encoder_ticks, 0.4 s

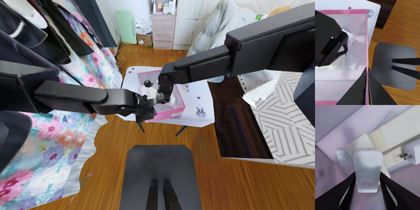R joints -84 16 113 -99 -85 -13 66, 493 -14 62, 0 0 -100, 95 -31 0, 53. L joints 69 -42 -105 129 62 13 -43, 386 37 95, 11 -55 -82, -98 -19 -1, 2. Torso joints 120. Base. Camera 220 24 472, 49 0 -87, 0 -100 0
1097,2235,3333,924,1085,1906,2798,53,2838,1575,849,3510,2749,2198,1555,2,120,0,0,2048

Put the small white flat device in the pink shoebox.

1067,2235,3321,917,1057,1901,2827,74,2838,1576,851,3508,2748,2198,1558,0,120,0,0,2048
